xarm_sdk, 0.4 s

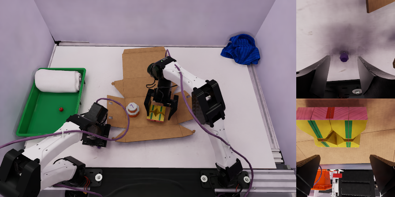R 272 -33 64, -32 10 -94, -19 -98 -4, 92. L 142 235 23, 24 -4 -97, -15 -99 0, 51. Camera -178 9 943, 52 1 -85, 1 -100 0
right.set_servo_cartesian([271.7, -32.8, 63.8, -177.8, 19.5, -10.3])
right.set_gripper_position(841)
left.set_servo_cartesian([142.0, 235.4, 22.6, -179.9, -14.2, -8.5])
left.set_gripper_position(460)

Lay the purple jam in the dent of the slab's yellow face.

right.set_servo_cartesian([278.9, -74.7, 101.6, -169.5, 1.0, 4.6])
right.set_gripper_position(850)
left.set_servo_cartesian([142.4, 234.4, 20.4, -180.2, -14.2, -8.4])
left.set_gripper_position(453)
